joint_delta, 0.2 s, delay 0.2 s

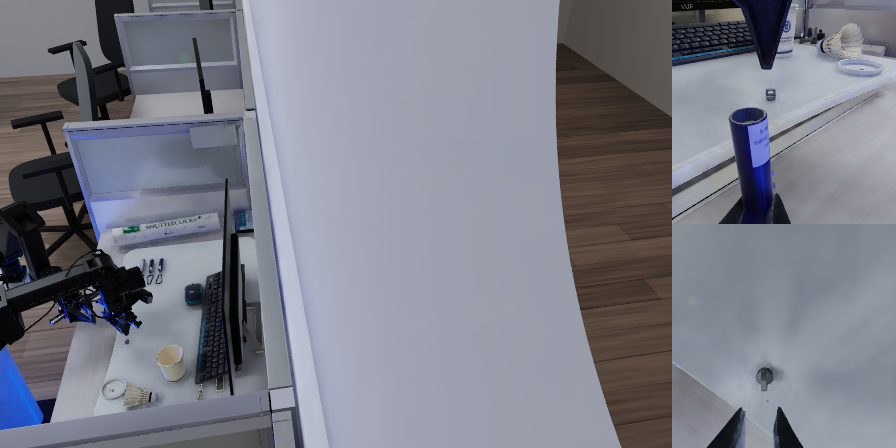R joints 23 142 146 -91 0 -24, 443 -117 105, 0 0 -100, 73 -69 0, 16. L joints -43 122 31 89 0 2, 327 -15 70, 71 -70 -8, -70 -72 2, 11. Camera 874 -1278 1305, 13 79 -60, 99 -16 0

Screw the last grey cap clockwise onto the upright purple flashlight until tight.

R498502495505500498499 L500500500500500500489
